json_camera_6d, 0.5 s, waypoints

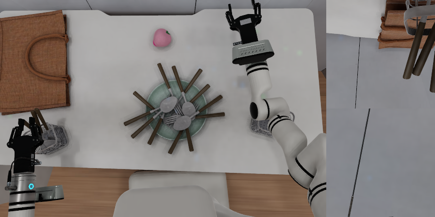R 235 -308 764, -12 -96 24, 95 -19 -27, 62. L -373 38 698, -11 -95 30, -99 14 8, 26. Camera 889, -6 -18 -98
{"right": {"position": [0.235, -0.308, 0.764], "rotation": [-0.301, -0.194, -0.934, 0.946, -0.187, -0.266], "gripper": 0.062}, "left": {"position": [-0.373, 0.038, 0.698], "rotation": [0.121, 0.289, 0.950, -0.987, 0.141, 0.083], "gripper": 0.026}}

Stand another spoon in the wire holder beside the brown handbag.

{"right": {"position": [0.235, -0.308, 0.764], "rotation": [-0.301, -0.194, -0.934, 0.946, -0.187, -0.266], "gripper": 0.062}, "left": {"position": [-0.181, -0.014, 0.731], "rotation": [0.001, 0.513, 0.858, -0.980, -0.170, 0.102], "gripper": 0.027}}
